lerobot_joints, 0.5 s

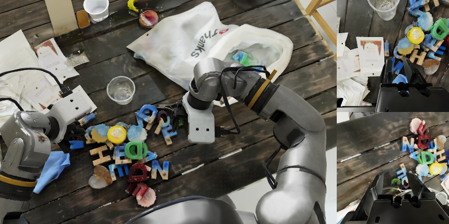R joints -52 -47 45 12 1 -41 92, 229 -93 62, -25 30 -92, 36 91 20, 50. L joints -54 55 -42 -1 -5 55 -71, 316 136 62, 15 -35 -92, -95 -32 -3, 22. Camera 84 4 701, 30 -11 -95, -34 -94 0
{"right_j1.pos": -51.7, "right_j2.pos": -47.2, "right_j3.pos": 45.5, "right_j4.pos": 11.6, "right_j5.pos": 0.9, "right_j6.pos": -41.0, "right_j7.pos": 91.7, "right_grip.pos": 62, "left_j1.pos": -54.2, "left_j2.pos": 54.5, "left_j3.pos": -41.5, "left_j4.pos": -1.3, "left_j5.pos": -5.0, "left_j6.pos": 54.6, "left_j7.pos": -71.2, "left_grip.pos": 27}

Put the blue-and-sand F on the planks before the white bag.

{"right_j1.pos": -65.0, "right_j2.pos": -38.5, "right_j3.pos": 60.5, "right_j4.pos": 21.1, "right_j5.pos": -2.3, "right_j6.pos": -46.6, "right_j7.pos": 91.2, "right_grip.pos": 61, "left_j1.pos": -65.0, "left_j2.pos": 46.0, "left_j3.pos": -51.4, "left_j4.pos": 14.8, "left_j5.pos": 0.4, "left_j6.pos": 48.3, "left_j7.pos": -76.5, "left_grip.pos": 27}
